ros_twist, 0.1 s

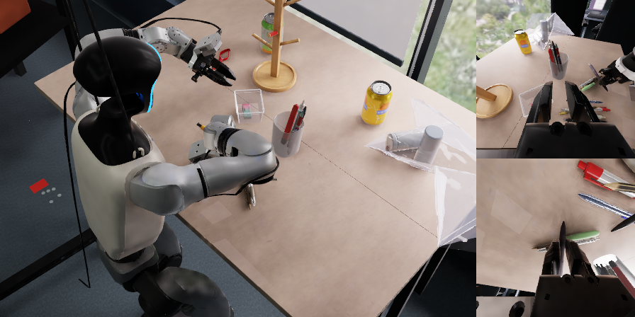R 238 -31 41, 10 -7 -99, 70 71 2, 9. L 346 133 169, 46 -78 -42, -86 -51 1, 19. Camera -222 -687 1069, 37 52 -77, 81 -58 0

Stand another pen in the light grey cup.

right_twist: {linear: {x: 0.039, y: -0.026, z: 0.114}, angular: {x: 0.55, y: 0.09, z: -0.51}}
right_gripper: {position: 0.000}
left_twist: {linear: {x: 0.000, y: 0.000, z: 0.000}, angular: {x: 0.00, y: 0.00, z: 0.00}}
left_gripper: {position: 0.019}
